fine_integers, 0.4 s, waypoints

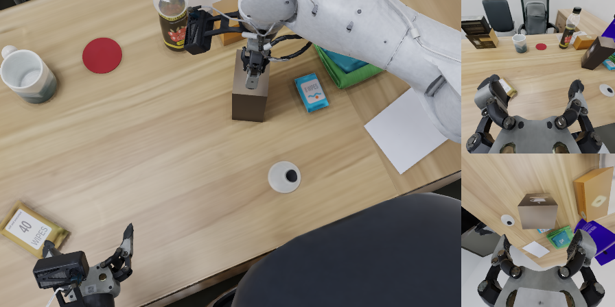R 546 -152 214, 4 6 -100, 88 -48 1, 120. L 356 228 217, 95 -18 -25, -17 -98 3, 120. Camera 180 49 1039, 25 -10 -96, -39 -92 0
54585,-15197,21401,-26756,-15858,-986,12020,35570,22766,21714,23787,-1790,18344,12020

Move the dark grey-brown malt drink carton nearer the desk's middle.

54442,-14840,14160,-26650,-15958,-870,12020,35570,22766,21714,23786,-1789,18344,12020
